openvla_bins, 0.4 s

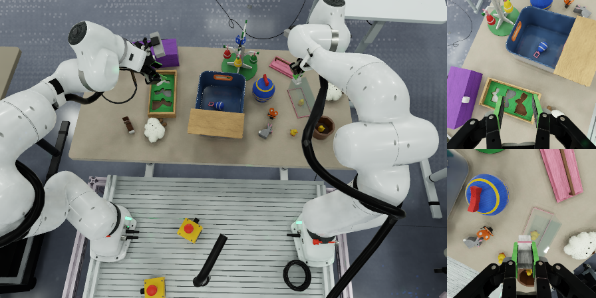R 299 -300 1187, -9 38 92, 85 -45 28, 23. L -230 -281 1078, 44 4 90, 34 92 -20, 49. Camera 1149, 2 -39 -92

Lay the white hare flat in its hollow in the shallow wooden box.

55 121 107 128 99 151 2 138 125 160 145 147 164 141
